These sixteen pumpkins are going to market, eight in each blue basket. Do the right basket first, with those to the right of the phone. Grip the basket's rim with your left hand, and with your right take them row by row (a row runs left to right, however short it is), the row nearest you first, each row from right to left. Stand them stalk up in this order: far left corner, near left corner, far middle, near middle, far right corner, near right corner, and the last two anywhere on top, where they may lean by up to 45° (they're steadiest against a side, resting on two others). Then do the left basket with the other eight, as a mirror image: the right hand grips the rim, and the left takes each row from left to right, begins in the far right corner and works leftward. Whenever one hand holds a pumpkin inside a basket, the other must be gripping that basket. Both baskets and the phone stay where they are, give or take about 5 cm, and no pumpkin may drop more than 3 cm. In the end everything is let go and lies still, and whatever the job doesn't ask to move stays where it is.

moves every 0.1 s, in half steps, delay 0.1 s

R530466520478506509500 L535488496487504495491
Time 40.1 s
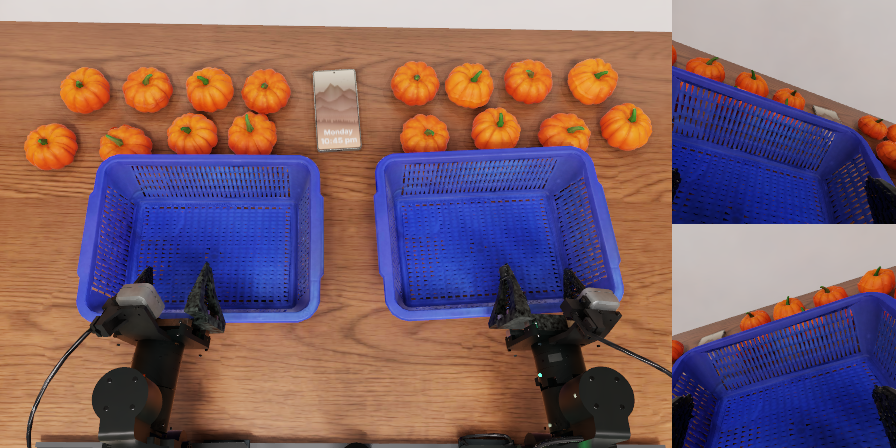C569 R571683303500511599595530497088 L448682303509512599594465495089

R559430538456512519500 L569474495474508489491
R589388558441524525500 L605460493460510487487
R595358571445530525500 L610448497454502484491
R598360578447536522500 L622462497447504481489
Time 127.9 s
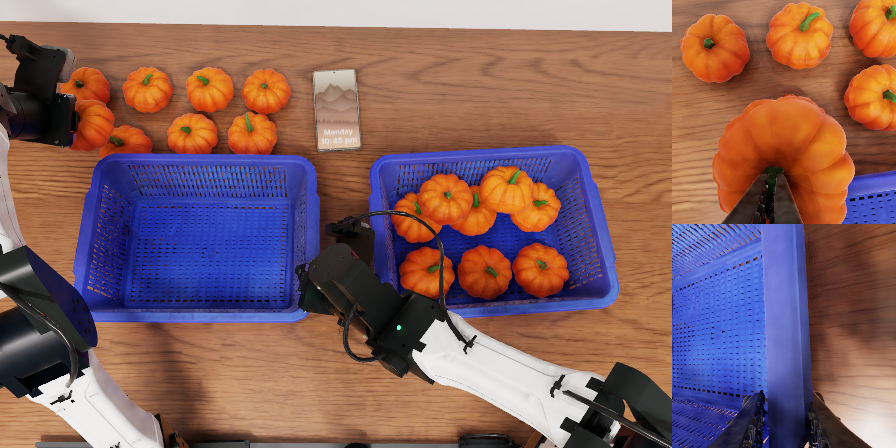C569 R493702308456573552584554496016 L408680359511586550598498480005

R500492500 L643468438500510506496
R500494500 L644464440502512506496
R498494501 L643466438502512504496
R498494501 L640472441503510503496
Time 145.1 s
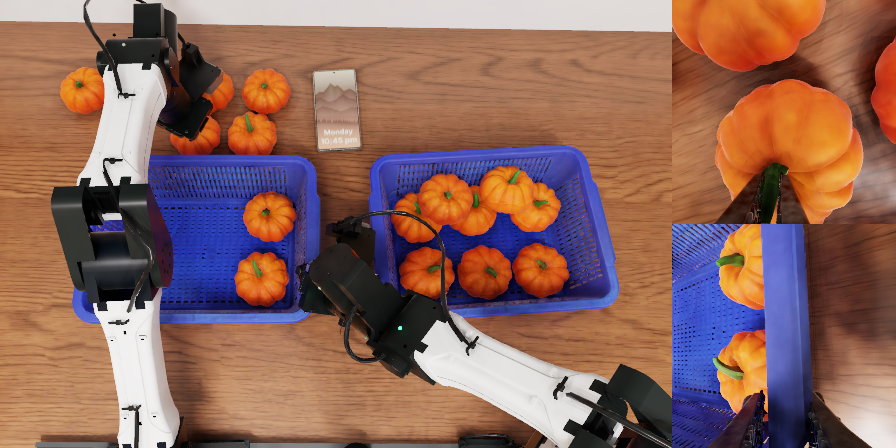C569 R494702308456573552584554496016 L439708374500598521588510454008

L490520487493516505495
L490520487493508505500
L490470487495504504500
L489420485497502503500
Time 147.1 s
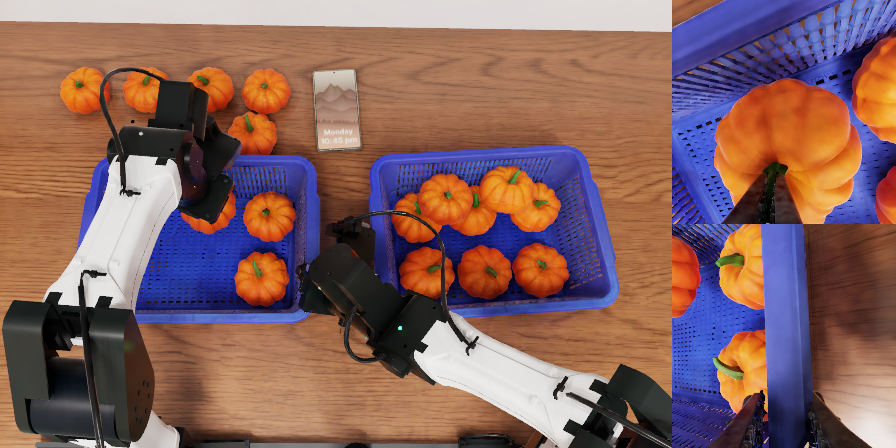C569 R494702308456573552584554496016 L450698335495598519591512460005

L493504499500498500496
L488494503503500497496
L489494500
L492494501
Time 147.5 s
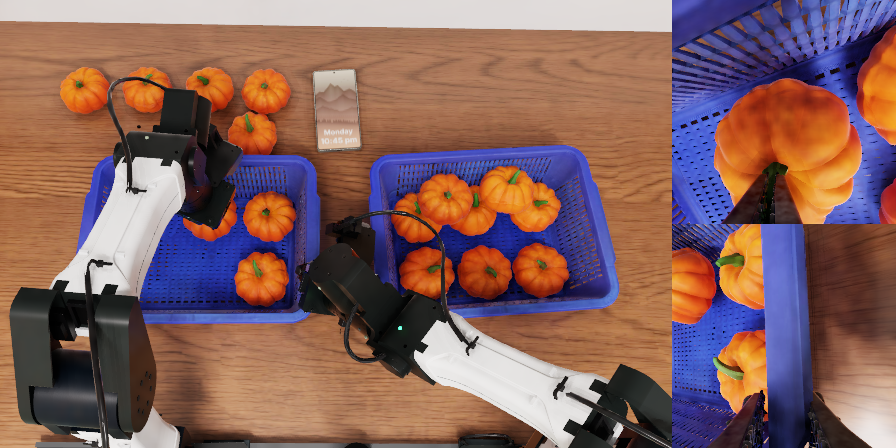C569 R494702308456573552584554496016 L449701334495598517591511461005

L496494502
L496492502
L496492502
L496492502
L496492502
L496492502
L496492502
L498494501
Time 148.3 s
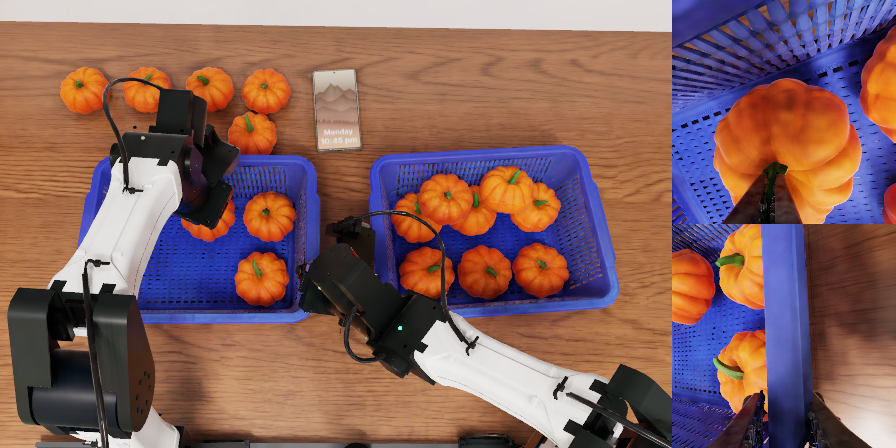C569 R494702308456573552584554496016 L449701334496598517591511461005

L498494501
L498494501
L500494500
L500494500
L500494500
L504510505
L508526508
L508530503
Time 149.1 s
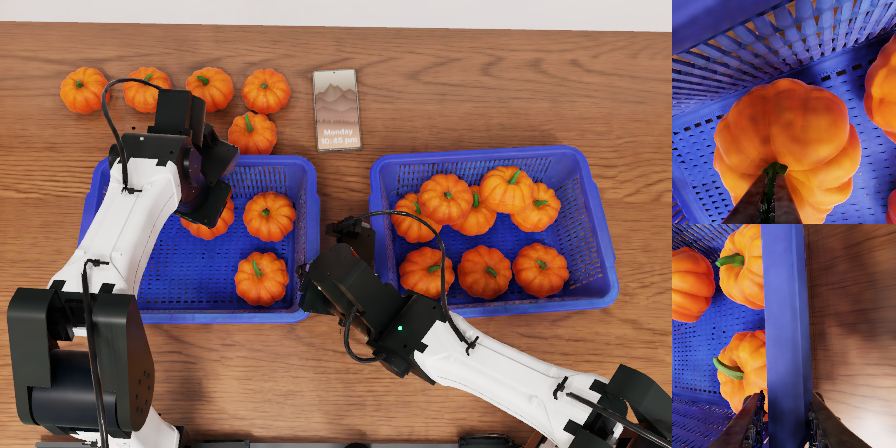C569 R494702308456573552584554496016 L448701335496598519591511461005

L507532495
L507526495494500500532
L507520495494500500532
L509462501500498500520
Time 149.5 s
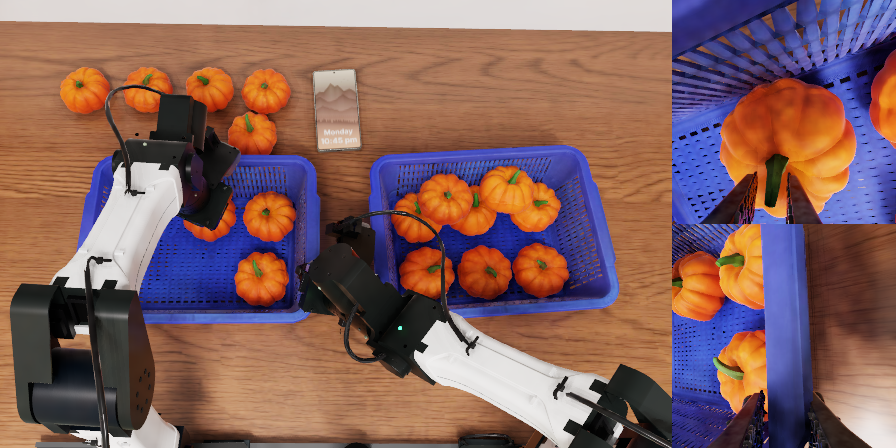C569 R494702308456573552584554496016 L448704336496598520591512461025

L511404506506496500500
L536398550508486494500
L561406600515476489500
L577448628512462482500
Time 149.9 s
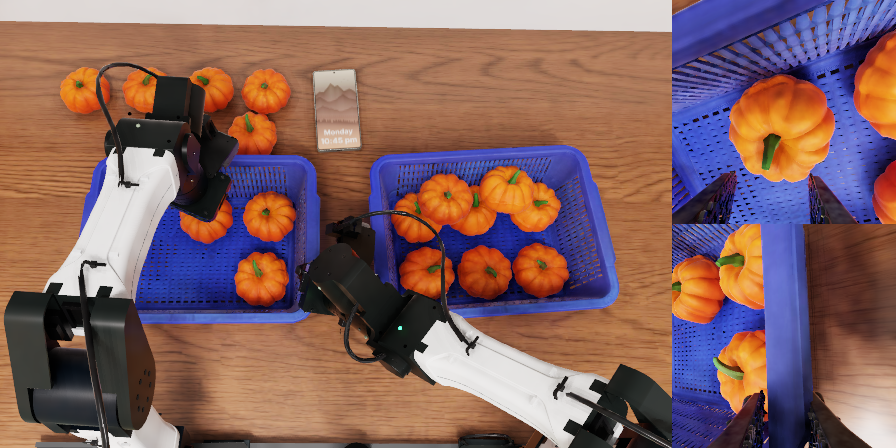C569 R494702308456573552584554496016 L450693338496598519592510463036

L577496632505448476500
L569524629503444475500
L567530624503446475500
L558536602502458480500
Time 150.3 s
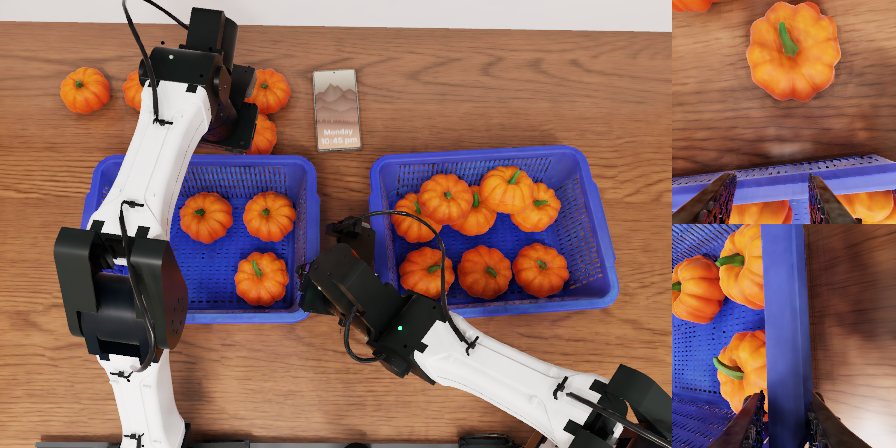C569 R494702308456573552584554496016 L460691360501597523599502484036

L551542581502468484500
L536530544501480491500
L526516520500488494500
L500512511501492497500
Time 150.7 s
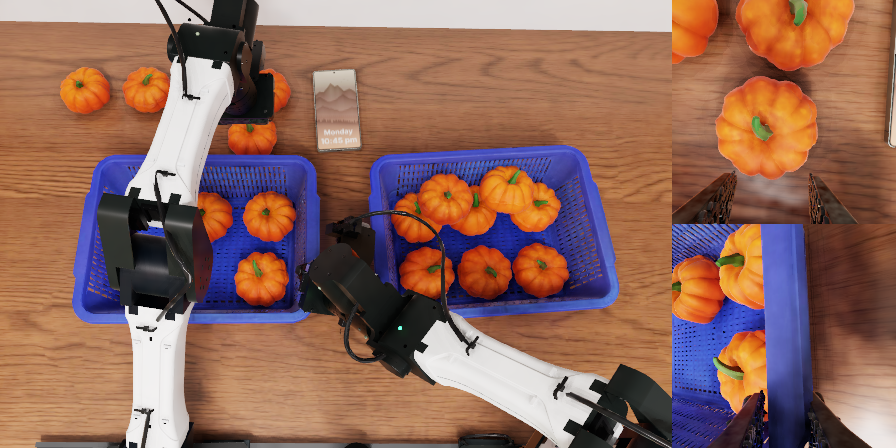C569 R494702308456573552584554496016 L465698371505597524600495499036

L482518514
L485522511
L487522499494496502500
L495518498
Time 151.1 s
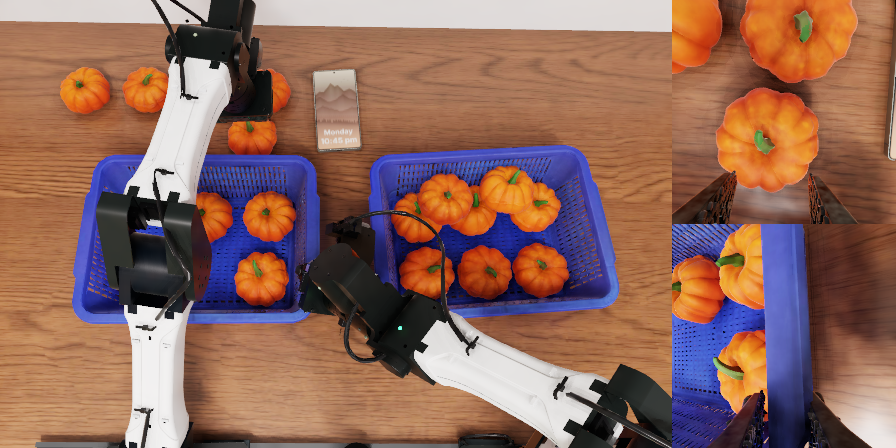C569 R494702308456573552584554496016 L464699373505596527600494501036

L499516498
L499516498
L499516498
L499516498
L499516498
L500514500
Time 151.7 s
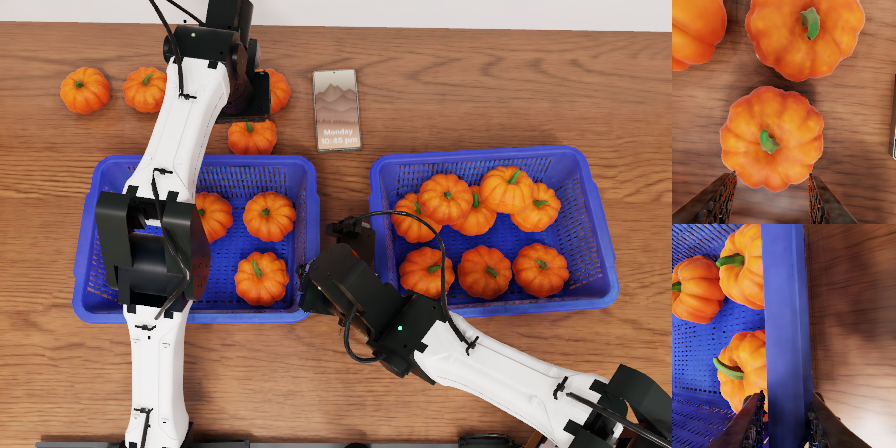C569 R494702308456573552584554496016 L464700372505597525600494501036

L502506504
L502496504
L502494504
L502492506
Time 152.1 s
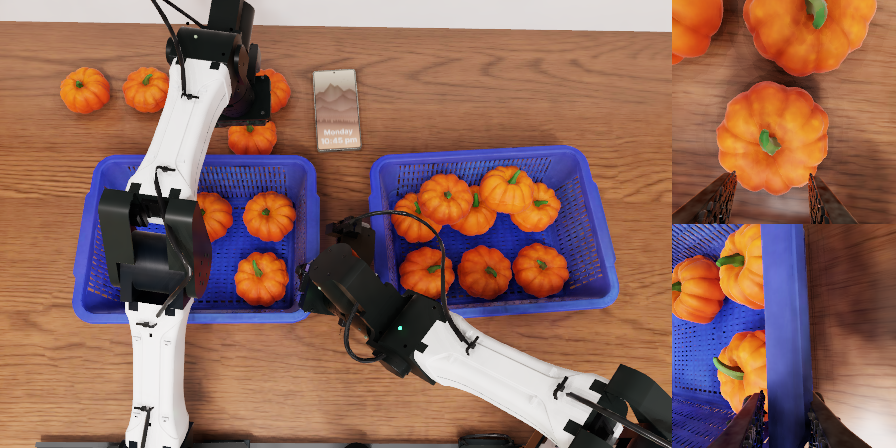C569 R494702308456573552584554496016 L464701372505597523600495502036

L502492506
L502494506
L502496504
L503496503
L503496503
L502496504
L501518508501490497500
L498542512502478495500
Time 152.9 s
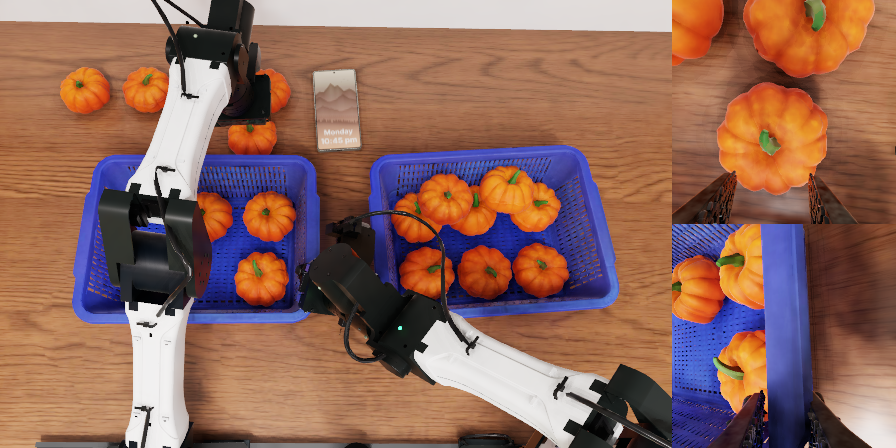C569 R494702308456573552584554496016 L464701372505597524600495502036

L496562512500474494500
L492578501493472494500
L493556499494480496473
L493534494495486498473
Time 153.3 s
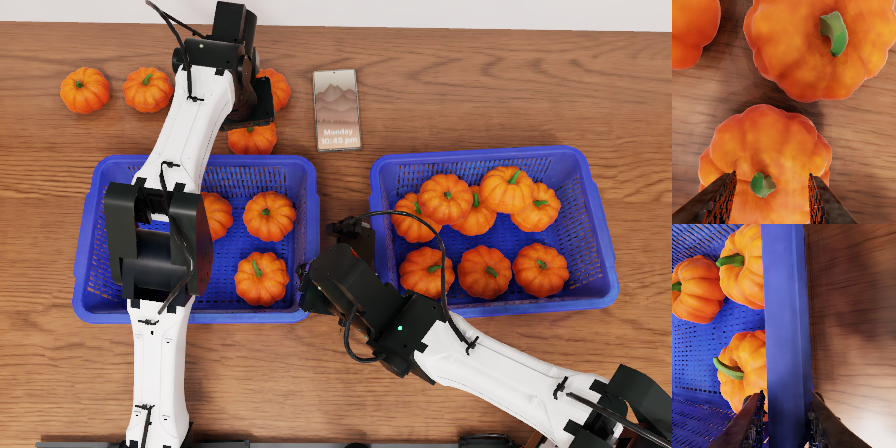C569 R494702308456573552584554496016 L464709375505596526599491511028

L494516496497494499480
L496516495498500501492
L496516495496502502495
L495516493496500502495
